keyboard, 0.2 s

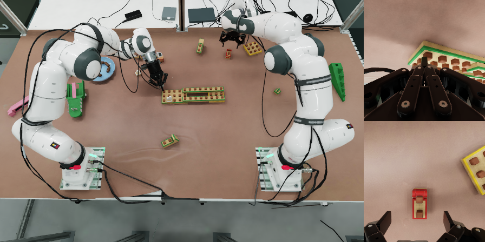R 294 1012 999, 0 100 0, 98 0 -21, 88. L -141 1047 701, 30 73 -61, 89 1 45, 0. Camera 1087, -2 91 42, 100 2 0

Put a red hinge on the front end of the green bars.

R> f21 s2 x30
